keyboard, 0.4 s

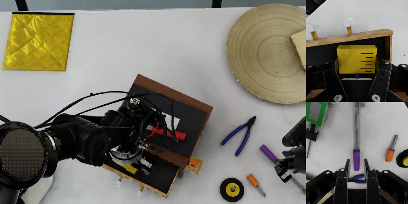R 320 1120 244, -22 95 20, -74 -3 -67, 29. L -59 1095 237, -1 100 0, -83 0 56, 65. Camera 1175, 0 94 33, 100 0 0

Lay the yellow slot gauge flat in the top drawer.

R> d1 r9 s1 L> x40
